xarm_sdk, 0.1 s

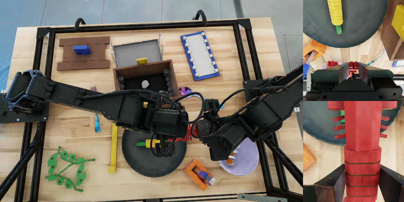R -141 -180 117, 1 37 -93, 100 0 0, 35. L -121 -69 155, 1 -48 -88, 100 2 0, 19. Camera -201 -3 748, 27 -1 -96, -5 -100 0
right.set_servo_cartesian([-140.5, -179.7, 116.7, 179.7, -21.8, 89.9])
right.set_gripper_position(367)
left.set_servo_cartesian([-120.6, -69.4, 154.8, -179.9, 28.9, 91.2])
left.set_gripper_position(205)

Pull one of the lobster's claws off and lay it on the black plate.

right.set_servo_cartesian([-140.6, -179.4, 116.9, 179.7, -22.0, 89.9])
right.set_gripper_position(0)
left.set_servo_cartesian([-120.5, -54.3, 160.6, -180.0, 28.7, 91.2])
left.set_gripper_position(0)
